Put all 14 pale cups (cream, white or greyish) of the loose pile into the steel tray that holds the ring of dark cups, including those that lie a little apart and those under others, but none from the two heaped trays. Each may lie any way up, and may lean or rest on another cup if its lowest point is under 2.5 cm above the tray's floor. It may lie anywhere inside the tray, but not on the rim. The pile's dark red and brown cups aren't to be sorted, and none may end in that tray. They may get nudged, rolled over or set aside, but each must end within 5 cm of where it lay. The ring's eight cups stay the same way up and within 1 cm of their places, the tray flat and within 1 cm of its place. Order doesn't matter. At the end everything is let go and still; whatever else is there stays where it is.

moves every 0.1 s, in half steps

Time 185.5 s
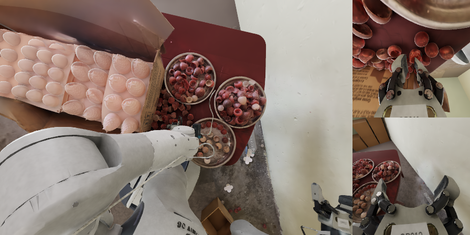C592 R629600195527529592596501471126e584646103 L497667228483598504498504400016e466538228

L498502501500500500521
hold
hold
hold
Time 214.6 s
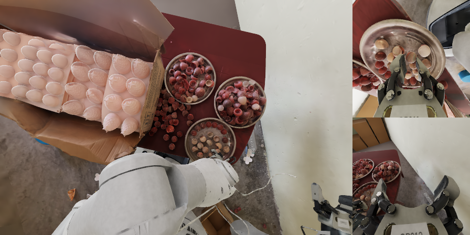C592 R629600195527529592596501471126e584646103 L548665195516599496423510437024e489544218

L502508499500500500514
L502502501502500499507
hold
hold
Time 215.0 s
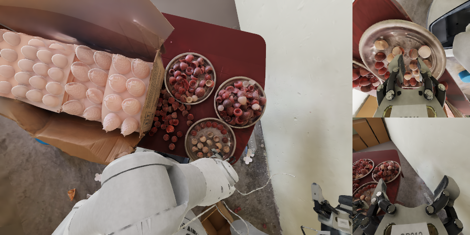C592 R629600195527529592596501471126e584646103 L548666195516599497423511437032e489545218

hold
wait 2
L500488500
L498476501
L498470501
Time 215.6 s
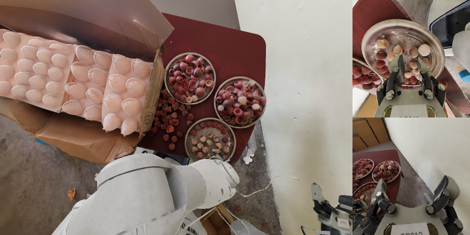C592 R629600195527529592596501471126e584646103 L548663195517599497423511437032e488543218

L498468501e480488510
L498468499e480488510
L499470496
L499484498
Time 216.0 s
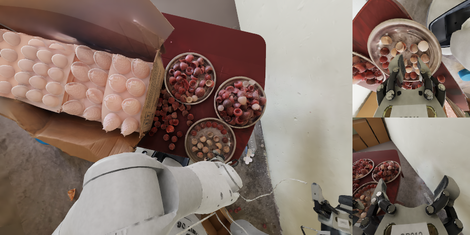C592 R629600195527529592596501471126e584646103 L548658195517599497423511437032e485541219

L500494500
hold
hold
L476504518506502505500e491496505
L412516568519506515500e470488517
